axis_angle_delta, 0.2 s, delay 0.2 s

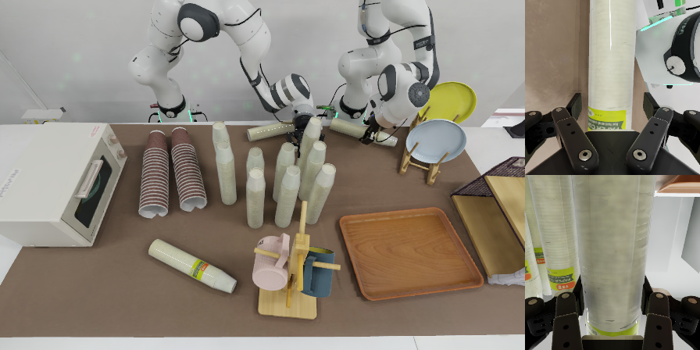R 398 135 125, 100 -6 0, 6 100 -2, 49. L 190 419 29, -45 -6 -89, -84 37 40, 76. Camera 976 -44 797, -59 3 -81, 2 100 2

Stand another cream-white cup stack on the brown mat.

right position: -0.2 0.1 -0.2; rotation: 0.98 -0.21 -0.01 1.0; gripper: 7.6
left position: 0.1 0.2 0.1; rotation: -0.27 0.29 -0.92 1.7; gripper: 3.6
